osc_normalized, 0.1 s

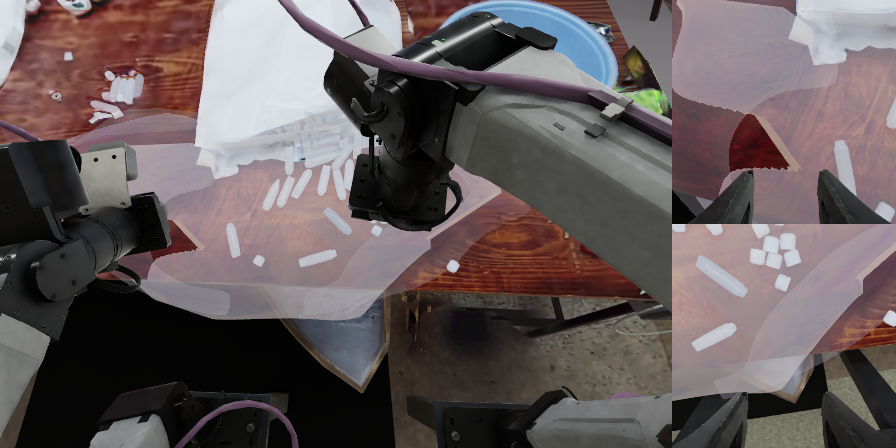R 266 -42 177, 10 2 -99, -16 -99 -4, 39. L 268 292 163, 63 15 -77, 22 -98 -1, 32. Camera 67 10 574, 42 4 -91, 3 -100 -3

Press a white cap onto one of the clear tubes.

[0.000, 0.077, -0.036, 0.006, 0.031, -0.020, 0.15, -0.002, 0.006, -0.022, -0.002, -0.020, 0.026, 0.30]
